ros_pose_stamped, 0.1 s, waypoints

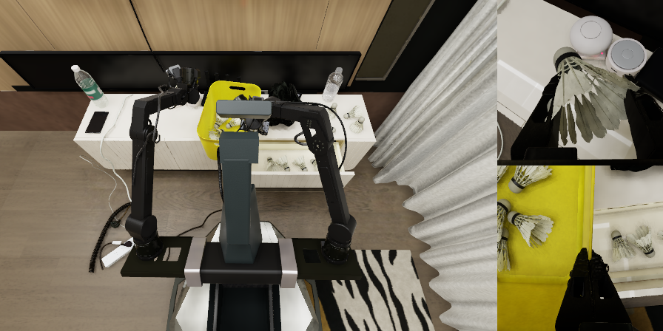R 399 -43 184, 57 -3 -82, -14 -99 -6, 3. L 569 285 209, 69 48 -54, 54 -84 -6, 49. Camera -198 -29 950, 48 1 -88, 2 -100 0
right_pose: {position: {x: 0.3988, y: -0.0426, z: 0.1837}, orientation: {x: -0.951, y: 0.075, z: -0.301, w: 0.007}}
right_gripper: {position: 0.0031}
left_pose: {position: {x: 0.5691, y: 0.2846, z: 0.2085}, orientation: {x: -0.846, y: -0.234, z: -0.452, w: 0.161}}
left_gripper: {position: 0.0489}

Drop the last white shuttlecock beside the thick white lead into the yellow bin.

right_pose: {position: {x: 0.3986, y: -0.0415, z: 0.1833}, orientation: {x: -0.952, y: 0.070, z: -0.299, w: 0.012}}
right_gripper: {position: 0.0000}
left_pose: {position: {x: 0.5576, y: 0.2509, z: 0.2213}, orientation: {x: -0.868, y: -0.171, z: -0.452, w: 0.117}}
left_gripper: {position: 0.0060}
